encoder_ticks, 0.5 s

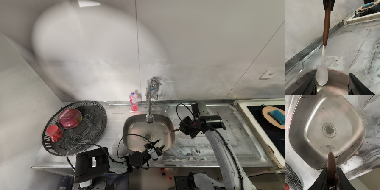R joints 3 71 75 -74 -17 57, 250 -248 352, 31 31 -90, -71 -56 -44, 11. L joints -73 109 37 71 -20 20, 189 -125 274, 59 -80 -2, -76 -55 -34, 39. Camera -59 -40 1013, 66 3 -75, 0 -100 -3
2084,2852,2904,1202,1856,2700,11,1212,3290,2471,2856,1821,2273,39

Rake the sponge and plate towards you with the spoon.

2155,2833,2845,1209,1844,2784,0,1221,3263,2452,2852,1850,2339,40
